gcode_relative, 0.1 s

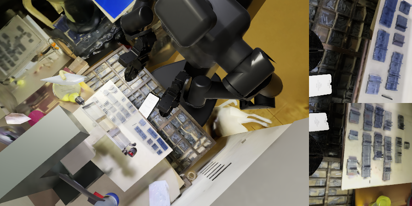R 222 -143 31, 55 6 -83, 10 -100 0, 1. L 201 91 -25, 46 13 -88, 26 -97 -1, 1. Camera 385 219 1176, -15 -16 -98, -74 67 1

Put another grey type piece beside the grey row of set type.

T1 G91 G1 X1.7 Y0.0 Z2.7 A-0.1 B-0.1 C0.0 S0.0
T2 G91 G1 X0.6 Y-0.3 Z0.2 A0.0 B0.0 C0.0 S0.0
